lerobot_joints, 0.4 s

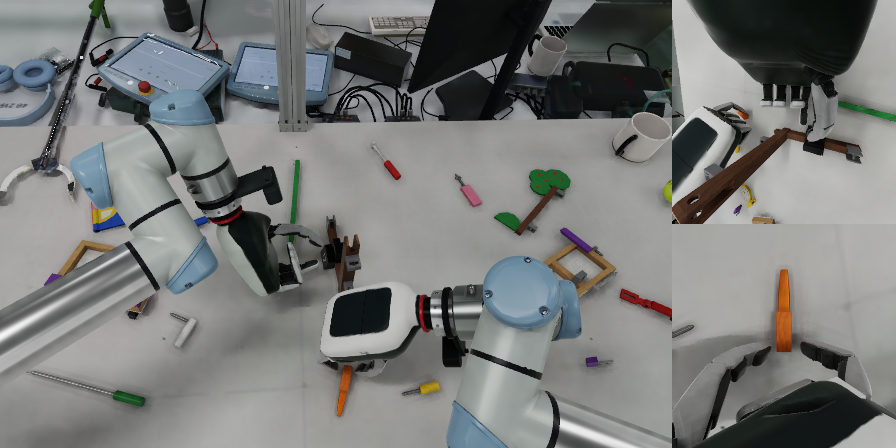R joints 33 -60 107 -211 -110 -136, 370 -77 26, -14 3 -99, 25 97 0, 31, tips 26 107 204, 30 151 206, 11 102 144, -14 105 142, -31 108 141. L joints -43 -142 -69 -91 213 -198, 581 -30 60, 18 -90 -39, -62 20 -76, 30, tips -29 99 211, -32 142 212, -15 98 148, 10 103 143, 26 109 141. Camera 189 -13 804, 52 -6 -85, -5 -100 4
{"right_j1.pos": 32.8, "right_j2.pos": -59.8, "right_j3.pos": 107.3, "right_j4.pos": -210.7, "right_j5.pos": -110.5, "right_j6.pos": -135.5, "right_grip.pos": 33, "right_thumb_x.pos": 26.0, "right_thumb_y.pos": 107.3, "right_thumb_z.pos": 204.1, "right_index_x.pos": 29.7, "right_index_y.pos": 150.7, "right_index_z.pos": 206.1, "right_middle_x.pos": 11.0, "right_middle_y.pos": 102.3, "right_middle_z.pos": 144.2, "right_ring_x.pos": -14.0, "right_ring_y.pos": 104.6, "right_ring_z.pos": 142.1, "right_little_x.pos": -31.4, "right_little_y.pos": 107.9, "right_little_z.pos": 141.2, "left_j1.pos": -43.3, "left_j2.pos": -142.2, "left_j3.pos": -69.4, "left_j4.pos": -91.0, "left_j5.pos": 212.9, "left_j6.pos": -198.4, "left_grip.pos": 31, "left_thumb_x.pos": -29.2, "left_thumb_y.pos": 98.8, "left_thumb_z.pos": 210.7, "left_index_x.pos": -31.9, "left_index_y.pos": 142.1, "left_index_z.pos": 212.3, "left_middle_x.pos": -14.5, "left_middle_y.pos": 97.9, "left_middle_z.pos": 147.9, "left_ring_x.pos": 9.8, "left_ring_y.pos": 103.3, "left_ring_z.pos": 143.3, "left_little_x.pos": 26.4, "left_little_y.pos": 108.6, "left_little_z.pos": 140.5}

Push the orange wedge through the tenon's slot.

{"right_j1.pos": 32.2, "right_j2.pos": -60.2, "right_j3.pos": 106.2, "right_j4.pos": -209.5, "right_j5.pos": -109.9, "right_j6.pos": -135.7, "right_grip.pos": 32, "right_thumb_x.pos": 25.8, "right_thumb_y.pos": 107.7, "right_thumb_z.pos": 203.9, "right_index_x.pos": 29.6, "right_index_y.pos": 150.1, "right_index_z.pos": 205.9, "right_middle_x.pos": 11.0, "right_middle_y.pos": 102.3, "right_middle_z.pos": 144.2, "right_ring_x.pos": -14.0, "right_ring_y.pos": 104.6, "right_ring_z.pos": 142.1, "right_little_x.pos": -31.4, "right_little_y.pos": 107.9, "right_little_z.pos": 141.2, "left_j1.pos": -43.3, "left_j2.pos": -142.2, "left_j3.pos": -69.4, "left_j4.pos": -91.0, "left_j5.pos": 212.9, "left_j6.pos": -198.4, "left_grip.pos": 38, "left_thumb_x.pos": -29.2, "left_thumb_y.pos": 98.8, "left_thumb_z.pos": 210.7, "left_index_x.pos": -31.8, "left_index_y.pos": 142.0, "left_index_z.pos": 212.2, "left_middle_x.pos": -14.5, "left_middle_y.pos": 97.9, "left_middle_z.pos": 147.9, "left_ring_x.pos": 9.7, "left_ring_y.pos": 103.3, "left_ring_z.pos": 143.1, "left_little_x.pos": 26.4, "left_little_y.pos": 108.6, "left_little_z.pos": 140.5}
